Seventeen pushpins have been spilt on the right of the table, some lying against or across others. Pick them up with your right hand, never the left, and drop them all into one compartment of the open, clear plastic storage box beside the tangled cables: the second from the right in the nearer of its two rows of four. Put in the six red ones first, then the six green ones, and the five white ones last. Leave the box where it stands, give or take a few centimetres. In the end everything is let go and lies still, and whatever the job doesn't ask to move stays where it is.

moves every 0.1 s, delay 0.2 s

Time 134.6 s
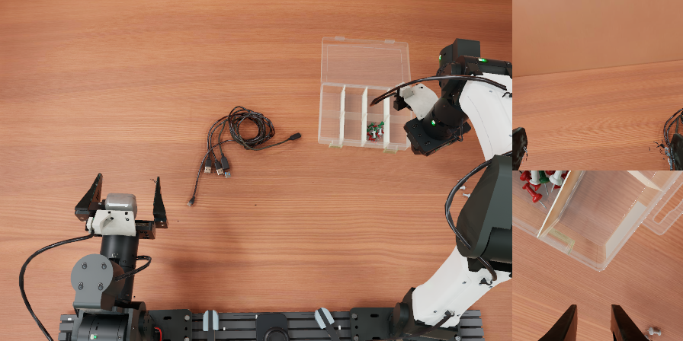C573 R577704324502600494591501542023 L442678301500508600599516498093

R535491475504487499500
R536492474504487499500
R533493476504488499500
R533494475504488499500
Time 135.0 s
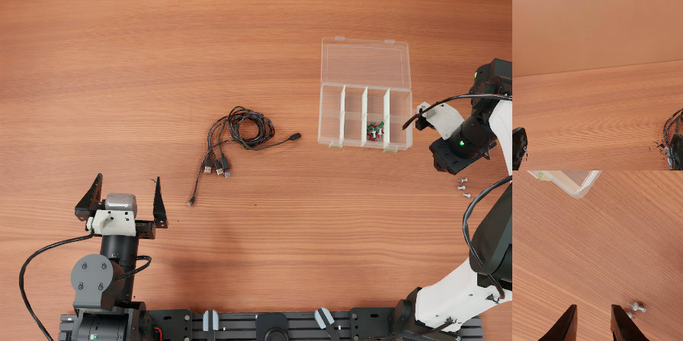C573 R587704316501600495586502551023 L442678301500508600599516498093

R532494477504489498500
R529494478503490498500
R522493484503491498500
R514498492503493498500
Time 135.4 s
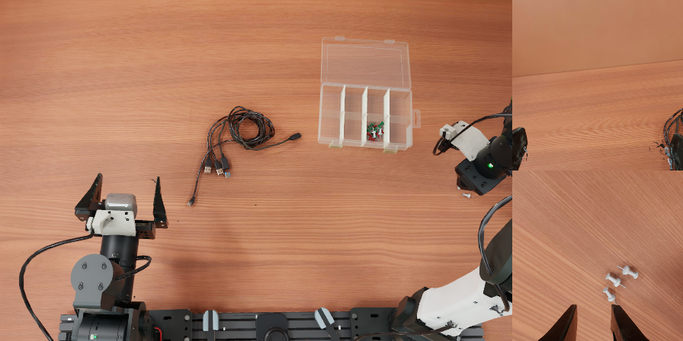C573 R598706306500600495580503559023 L442678301500508600599516498093

R509503499504496498500
R506505500503498498500
R505505499
R504505498
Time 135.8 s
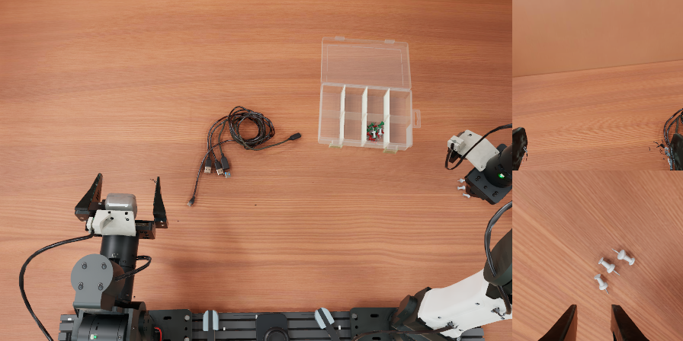C573 R601708305501600498576501565023 L442678301500508600599516498093

R504506498
R504508498
R504509498
R504508497
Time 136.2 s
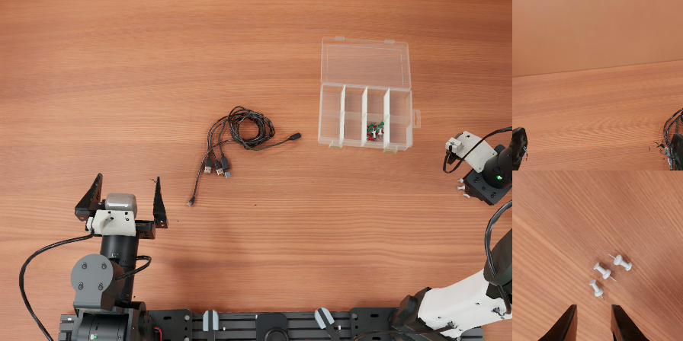C573 R602710306502600499576499565023 L442678301500508600599516498093

R503505497
R503502497
R504501497
R504501497
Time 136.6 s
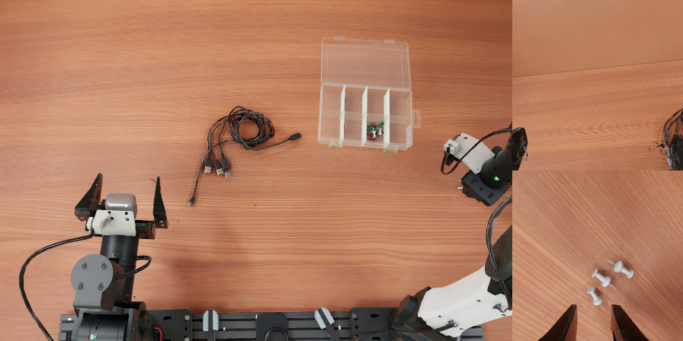C573 R602712306502600499576500565023 L442678301500508600599516498093

R503500497
R502500497
R502500499
hold
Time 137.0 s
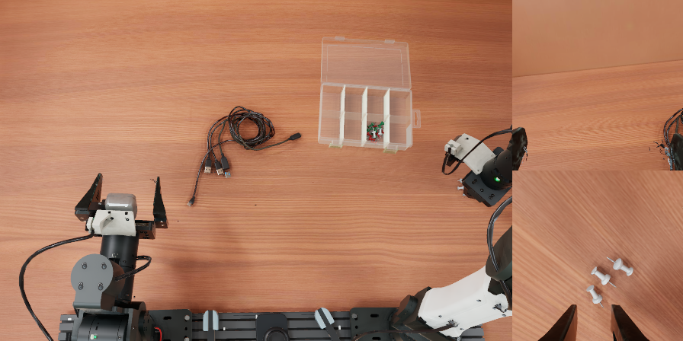C573 R602712305502600499576500565023 L442678301500508600599516498093

hold
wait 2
R501506499500499500500
R503513498500497500500
R501518497500497500500
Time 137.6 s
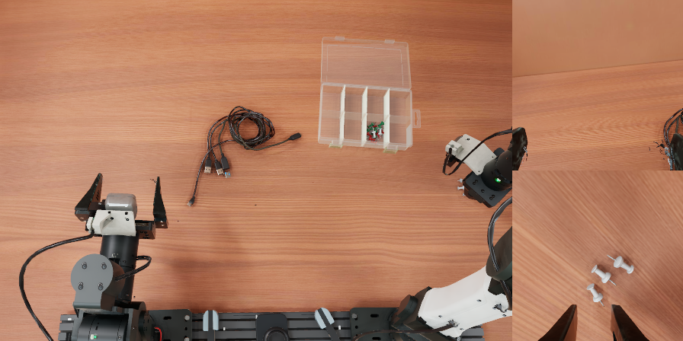C573 R603712305502600499577500564023 L442678301500508600599516498093

R499519496499497501500
R498512497499498501495
R499505498499498501495
R499501499500499500492
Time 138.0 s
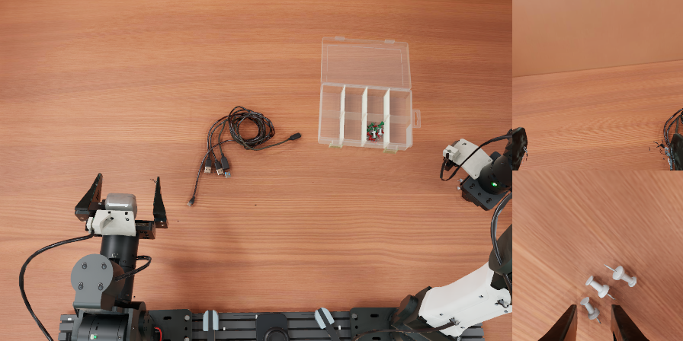C573 R603718305502600499575499566021 L442678301500508600599516498093

R500500500500499500492
R499500499500499500494
R499500500500499500495
R499500500500500500495
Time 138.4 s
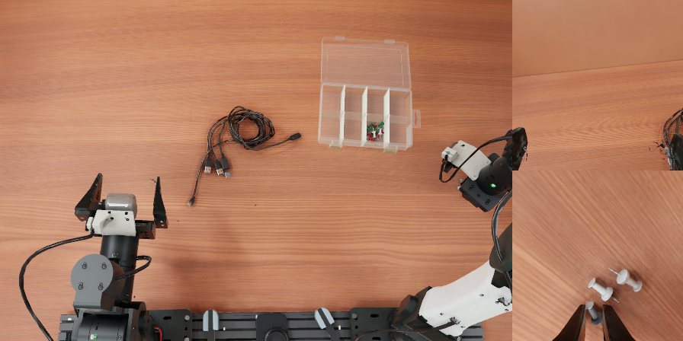C573 R603718304502600499575500566012 L442678301500508600599516498093

R499500499500500500495
R499500500500500500506
R499478499
R499455499
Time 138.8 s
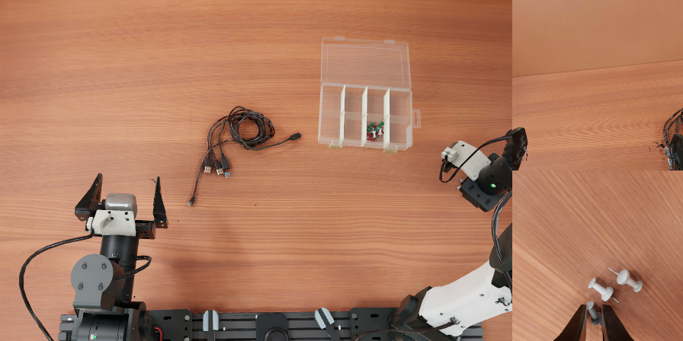C573 R603718304502600499575500566011 L442678301500508600599516498093

R503456505
R512464519508500494500
R509479514506500496500
R505486508504500498500
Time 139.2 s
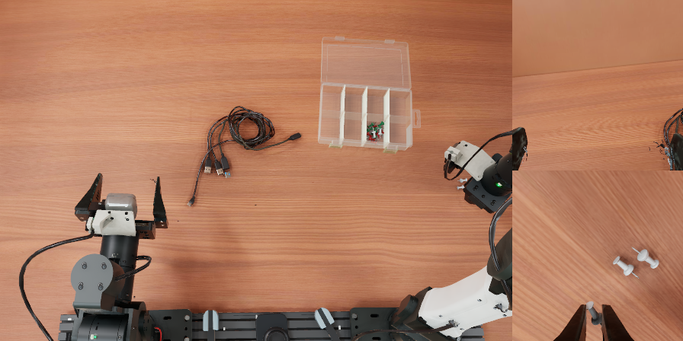C573 R602711303500600496575503566011 L442678301500508600599516498093

R505486509504500498500
R505487509504500497500
R505488508504500497500
R503491505503500498500
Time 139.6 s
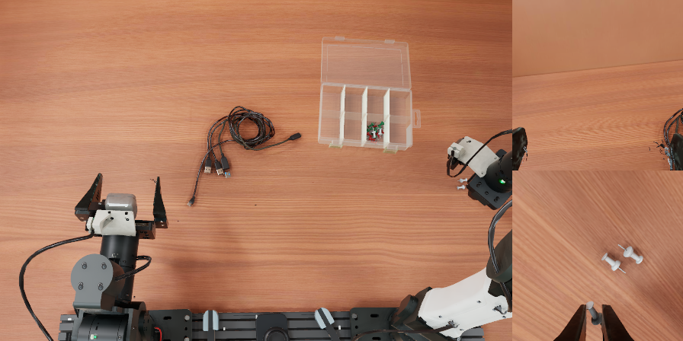C573 R603710304500600497575502566011 L442678301500508600599516498093

R502494503
R500498501
hold
hold
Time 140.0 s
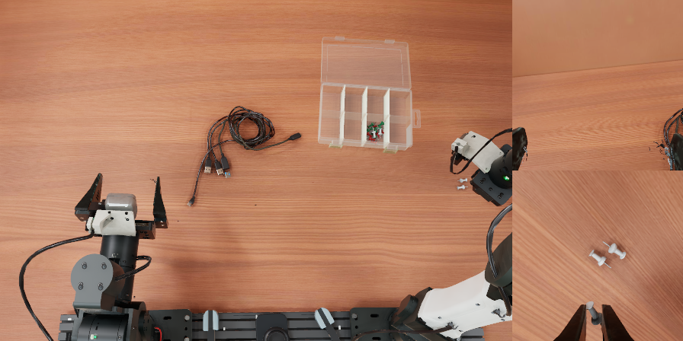C573 R603707305502600500575499566011 L442678301500508600599516498093

hold
R486495505500504500500
R473491510500507500500
R465488514500510500500
R463488517500515500500
R464490518501519500500
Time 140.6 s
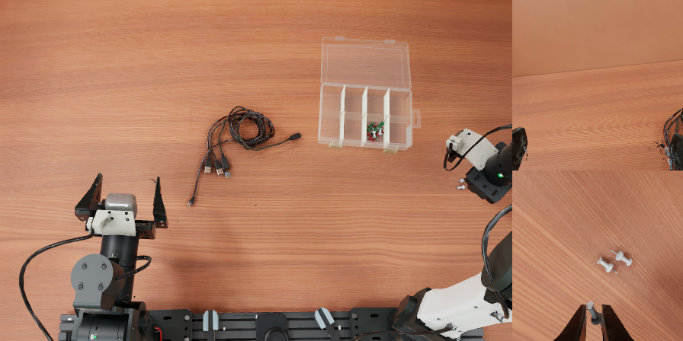C573 R597705307502600499576499565011 L442678301500508600599516498093

R463494519501520500500
R462497520501519500500
R462499520500518500500
R463501521500518500500
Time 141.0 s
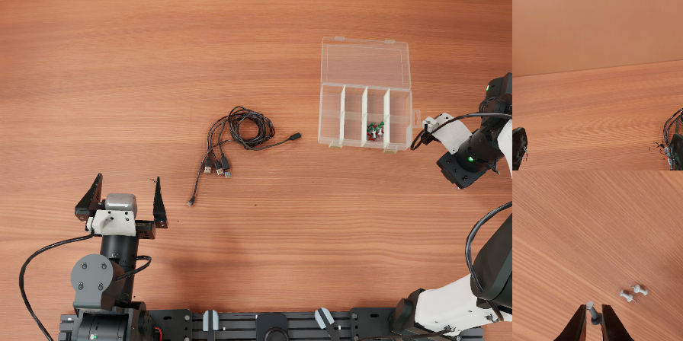C573 R587702312503600499583498555011 L442678301500508600599516498093

R463504522499518501500
R464508522497518501500
R465511522496519501500
R466511524496521501500
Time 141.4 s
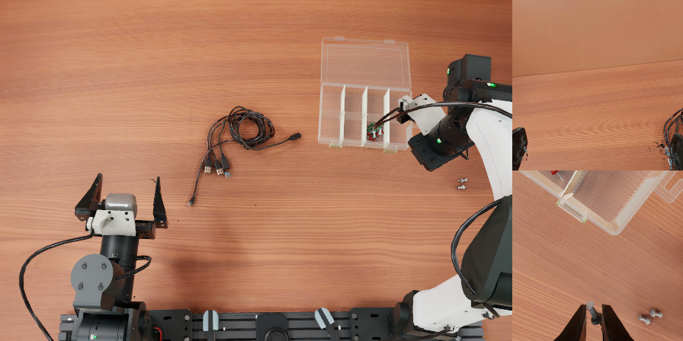C573 R573700321503600502591496542011 L442678301500508600599516498093

R469511529497520501500
R472512533497519501500
R475513532497517501500
R482519526497518501500
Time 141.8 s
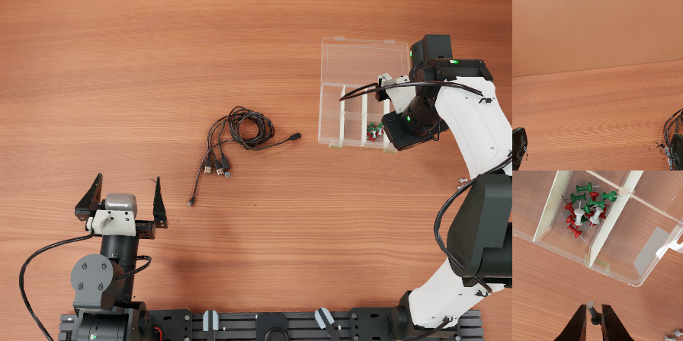C573 R564700330503600501596497529011 L442678301500508600599516498093

R487525520497519501500
R492533510496515500500
R494539504496509500500
R495531501497505500514
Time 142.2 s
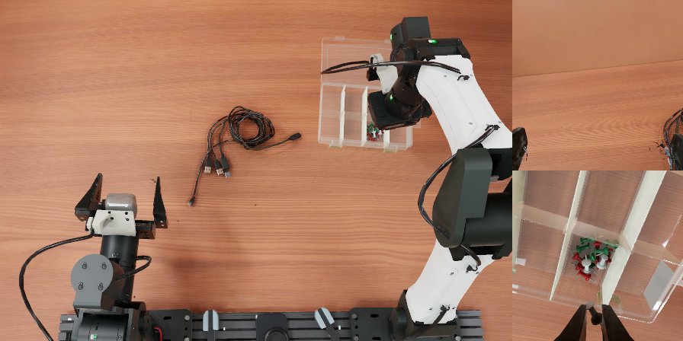C573 R560702338503600500599497513011 L442678301500508600599516498093

R496526494495503500509
R496523491494502500500
R496522491494501500500
R496522491494500500500
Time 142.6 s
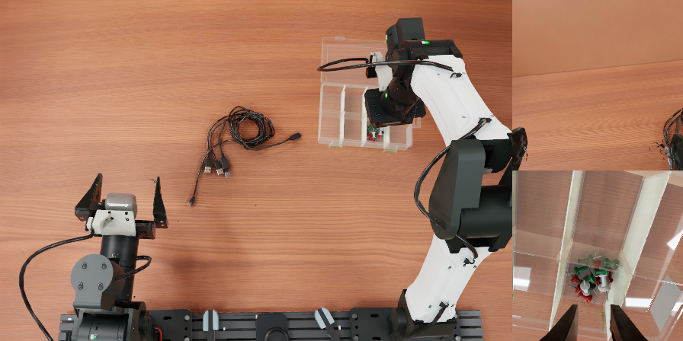C573 R559705341503600502600497508020 L442678301500508600599516498093

R496523491494500500500
R497519492495500500500
R500490501497507500500
R503461511499513500500
